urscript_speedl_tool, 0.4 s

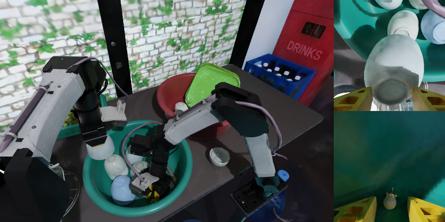R -49 630 252, -18 79 -59, -84 19 51, 31. L -219 427 359, -10 99 7, 41 11 -90, 40. Camera 651, 0 67 74, 100 0 0

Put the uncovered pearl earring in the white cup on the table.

speedl(in_tool([-0.001, 0.002, -0.003, -0.01, 0.01, 0.00]), a=5) # right
rq_move(185) # right
speedl(in_tool([0.000, 0.000, 0.000, 0.00, 0.00, 0.00]), a=5) # left
rq_move(255) # left
